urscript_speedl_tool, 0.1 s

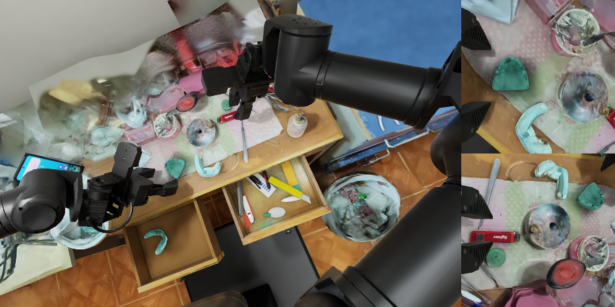R -96 689 248, -35 93 -12, -32 0 95, 32. L -316 714 57, 10 97 23, 91 0 -41, 72. Camera 769, -16 97 17, 99 16 0

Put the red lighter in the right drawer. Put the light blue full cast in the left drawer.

speedl(in_tool([-0.005, 0.018, 0.016, 0.00, -0.07, -0.10]), a=5) # right
rq_move(176) # right
speedl(in_tool([0.028, -0.009, -0.002, -0.01, -0.03, -0.01]), a=5) # left
rq_move(75) # left
